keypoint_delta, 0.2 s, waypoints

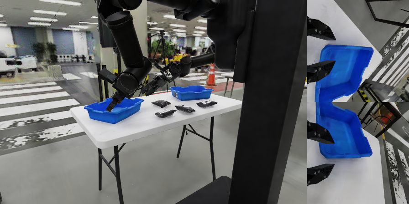R -59 286 1220, -77 64 2, 41 46 79, 53. L -213 285 923, -47 64 61, 41 -46 79, 52. Camera 403, 0 27 96, 100 0 0

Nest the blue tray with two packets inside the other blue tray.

R490514499501501504497497497 L494514507499500500500500500
